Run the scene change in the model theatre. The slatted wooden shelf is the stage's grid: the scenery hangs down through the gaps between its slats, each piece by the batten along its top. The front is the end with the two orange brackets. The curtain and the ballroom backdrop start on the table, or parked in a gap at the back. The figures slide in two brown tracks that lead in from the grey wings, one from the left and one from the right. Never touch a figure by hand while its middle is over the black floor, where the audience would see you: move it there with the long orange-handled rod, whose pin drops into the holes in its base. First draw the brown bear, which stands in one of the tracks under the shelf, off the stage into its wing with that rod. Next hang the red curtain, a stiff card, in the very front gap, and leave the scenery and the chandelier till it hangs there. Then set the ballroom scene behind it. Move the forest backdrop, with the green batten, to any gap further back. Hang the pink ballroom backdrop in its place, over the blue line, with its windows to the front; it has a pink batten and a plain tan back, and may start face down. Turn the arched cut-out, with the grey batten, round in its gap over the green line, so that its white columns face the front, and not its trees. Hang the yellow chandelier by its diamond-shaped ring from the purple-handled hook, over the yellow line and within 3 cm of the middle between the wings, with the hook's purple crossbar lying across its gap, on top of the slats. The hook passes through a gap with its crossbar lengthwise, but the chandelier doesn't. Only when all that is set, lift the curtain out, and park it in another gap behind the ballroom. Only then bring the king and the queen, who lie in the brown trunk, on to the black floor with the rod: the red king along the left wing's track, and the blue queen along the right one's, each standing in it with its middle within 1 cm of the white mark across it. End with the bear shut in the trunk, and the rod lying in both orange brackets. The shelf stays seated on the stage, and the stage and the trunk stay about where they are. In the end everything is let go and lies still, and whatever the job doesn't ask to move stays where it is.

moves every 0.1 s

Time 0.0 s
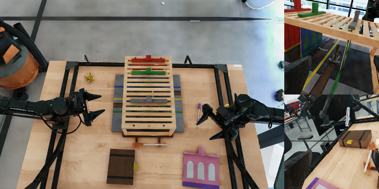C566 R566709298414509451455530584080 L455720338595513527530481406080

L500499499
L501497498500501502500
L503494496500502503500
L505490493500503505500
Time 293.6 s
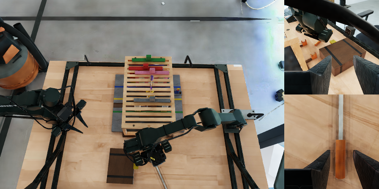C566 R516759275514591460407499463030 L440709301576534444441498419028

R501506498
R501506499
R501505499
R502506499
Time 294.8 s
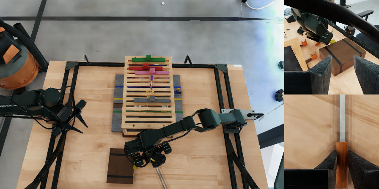C566 R516763274514591460407498464014 L440709301576534444441498419028

R500500500500500500488
R500500500500500500488
R500493500
R501488500
R500490500
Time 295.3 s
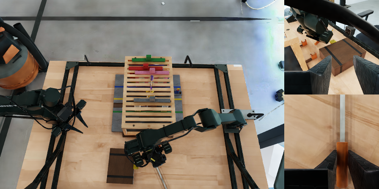C566 R516760274514591460407499464014 L440709301576534444441498419028

R499496500
hold
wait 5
R502498500
R507493502
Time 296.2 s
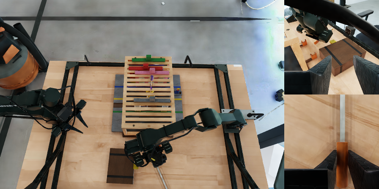C566 R517759274514591461407499464014 L440709301576534444441498419028

R513487506501499500490
R520480509502498501490
R527475513502497502490
R535473516502497502490
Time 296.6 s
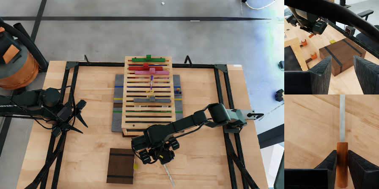C566 R526751278514592463408498461014 L440709301576534444441498419028

R541474518503497502490
R547476520503497501490
R551480521503497502490
R554484523503496502490
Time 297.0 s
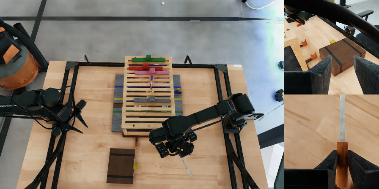C566 R545741285513593467410498457014 L440709301576534444441498419028

R555488523503496502490
R555494523503496501490
R552499521503497502490
R548503520503497501490
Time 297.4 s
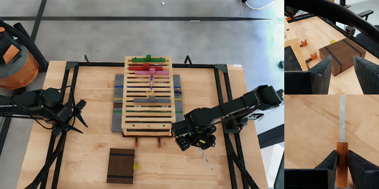C566 R564738293513595471412497453014 L440709301576534444441498419028

R542505517502497501490
R534506514502498501490
R526507510
R515505506
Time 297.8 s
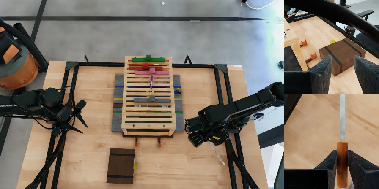C566 R578740298513596474414498450014 L440709301576534444441498419028

R506502502
hold
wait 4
R499500502
R496501505500504500490
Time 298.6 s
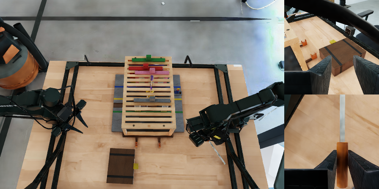C566 R579741299512596474413497451014 L440709301576534444441498419028

R493502510500510500490
R490503515500515500490
R488505520500520500490
R488506526500524500490
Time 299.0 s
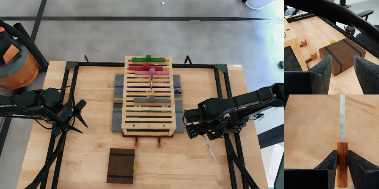C566 R575742306505596472404497471014 L440709301576534444441498419028

R487506531500528500490
R487506535500531500490
R490507539499533500490
R493507543499535500490
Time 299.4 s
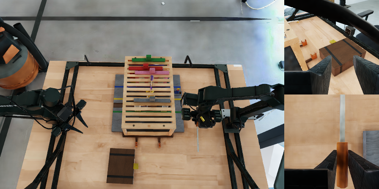C566 R571745320492596472401496515014 L440709301576534444441498419028

R497507546499537500490
R501507547499537500490
R506508547498538500490
R511508547498538500490
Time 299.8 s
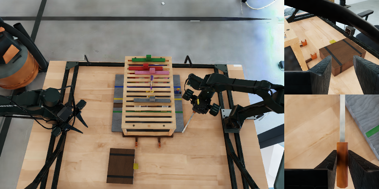C566 R573747339479595479422497562014 L440709301576534444441498419028

R515507546499537501490
R518506543499536501490
R521506539499534501490
R523505536499532501490
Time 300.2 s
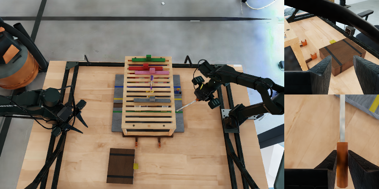C566 R581750356470595490461497592014 L440709301576534444441498419028

R524506530498530501490
R523505525499526502490
R521505520499522501490
R518504516499518501490
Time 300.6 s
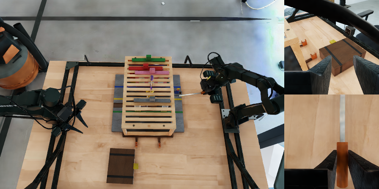C566 R590751365466594501495497600014 L440709301576534444441498419028

R513503511499513501490
R508502506499507500490
R503501501
hold
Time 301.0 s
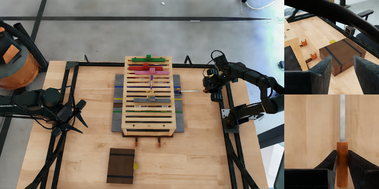C566 R592752367466594503504498600014 L440709301576534444441498419028

hold
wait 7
R499503500
R498506500
R499508499
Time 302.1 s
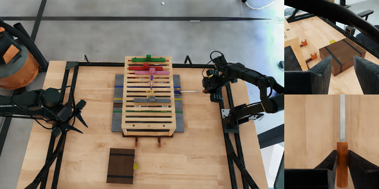C566 R592753367466594503504498600014 L440709301576534444441498419028

R499508500
R500508500
R500508500
R500505500
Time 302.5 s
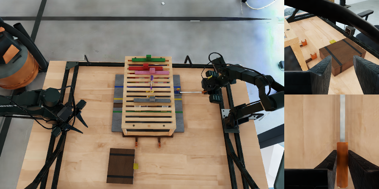C566 R592756367466594503504498600014 L440709301576534444441498419028

hold
R494501499
R488500499
R485501499
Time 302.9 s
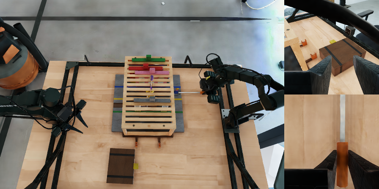C566 R589757367466594503504499600014 L440709301576534444441498419028

R485500500
R485500500
R485500500500501501490
R485500500
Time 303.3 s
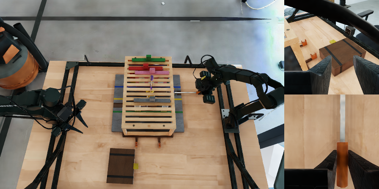C566 R583757367466594503505499600014 L440709301576534444441498419028

R485500501
R485500500
R485500500
R485500500
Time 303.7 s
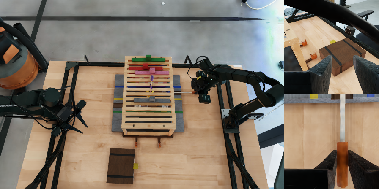C566 R577757367466594503505499600014 L440709301576534444441498419028

R484500500
R490500500
R491500500
R488500500
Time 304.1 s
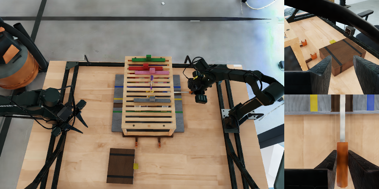C566 R573757367466594503505499600014 L440709301576534444441498419028

R485500500
R485500500
R485500500
R484500500
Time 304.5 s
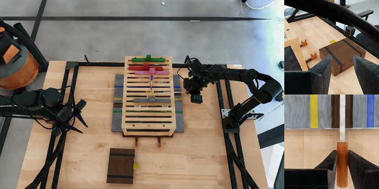C566 R567757367466594503505499600014 L440709301576534444441498419028

R484499500
R486499501
R487500501
R489500500
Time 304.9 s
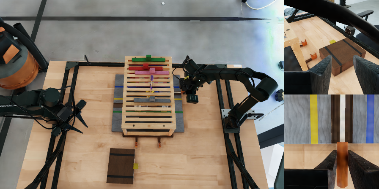C566 R562757367466594503505499600014 L440709301576534444441498419028

R490500500
R490500500
R491500500
R492500500
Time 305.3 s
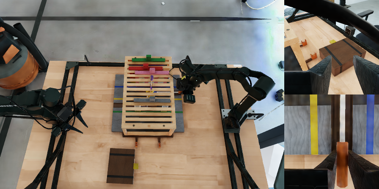C566 R558757368466594503505499600014 L440709301576534444441498419028

R493500500
R495500500
R497500500
hold
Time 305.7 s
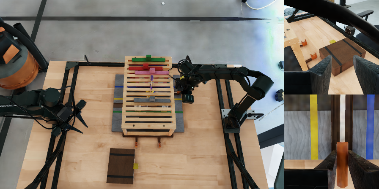C566 R557757368466594503505499600014 L440709301576534444441498419028

R502498500
R503495500
R504491500
R503487500
R502488500
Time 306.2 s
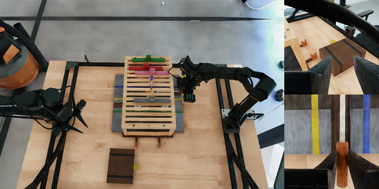C566 R558753368467594503505499600014 L440709301576534444441498419028

R501493500
R500498500
hold
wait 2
R502497495
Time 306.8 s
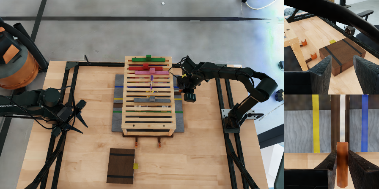C566 R558752368467594503505498600014 L440709301576534444441498419028

R506492481497501497490
R514486465494502494490
R522482452493504490490
R530480447493504489490
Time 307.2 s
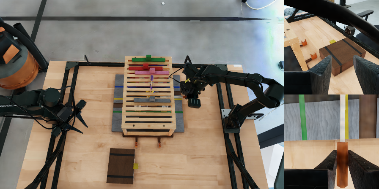C566 R564746353475597497508505599014 L440709301576534444441498419028

R536480448493505488490
R538482456495505488490
R533487466497504490490
R522492480498502494490
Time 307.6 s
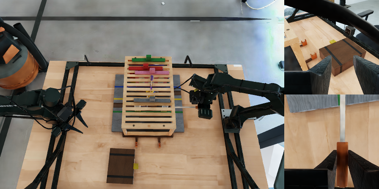C566 R577739337489599492516510598014 L440709301576534444441498419028

R509497492
R502500499
hold
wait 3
R500499493499496499490
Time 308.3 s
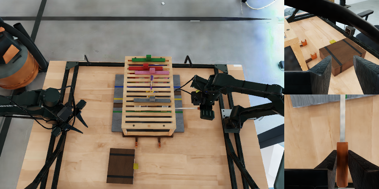C566 R578738335490599491515510598014 L440709301576534444441498419028

R500495476496487497490
R502489458494476495490
R508487450493471493490
R512487455494473493490
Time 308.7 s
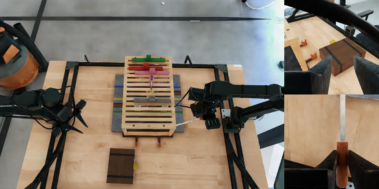C566 R579735322499599483489517598014 L440709301576534444441498419028

R510491470496481495490
R504495487498492499490
R500499497
hold
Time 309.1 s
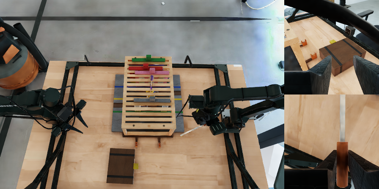C566 R581733314506598479474522594014 L440709301576534444441498419028

hold
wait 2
R494500499501500501490
R476498494503500506490
R453497485505501512490
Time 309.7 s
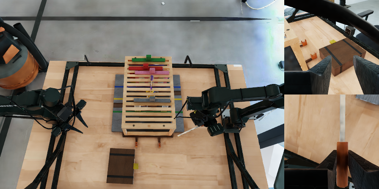C566 R575733313501598482473518595014 L440709301576534444441498419028

R433494472505503518490
R424490454503504522490
R424485437498505524490
R432481425493505523490
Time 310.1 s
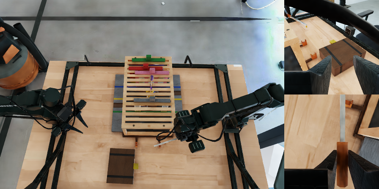C566 R546729294472595485475508596014 L440709301576534444441498419028

R446480422490504520490
R462482433490503516490
R480488455492502510490
R492496482497501503490
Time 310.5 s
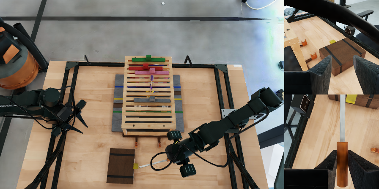C566 R532724271454586477476514596014 L440709301576534444441498419028

R498498497
hold
hold
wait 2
R492507501501503501490
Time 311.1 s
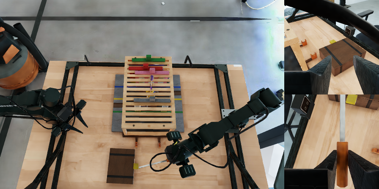C566 R531724271454586477477513596014 L440709301576534444441498419028

R473526505504510502490
R455548512507517503490
R448560518509521504490
R455558521508520504490
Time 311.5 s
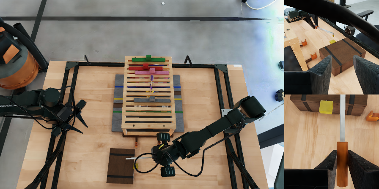C566 R515743277448585497499502600014 L440709301576534444441498419028

R471541516506514503490
R488518507503506502490
R497503501
hold
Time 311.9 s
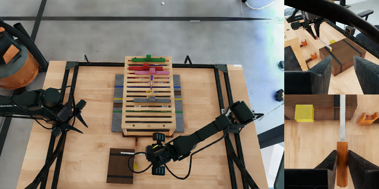C566 R510750280446584506508499600014 L440709301576534444441498419028

hold
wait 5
R504501504499504498490
R508502509499510496490
R511503511499512496490
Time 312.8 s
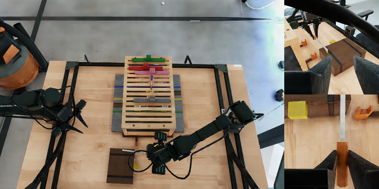C566 R512751282449586509516499599014 L440709301576534444441498419028

R507502508500508498490
R505502509500501496490
R506503511500497494490
R504502513500496494490
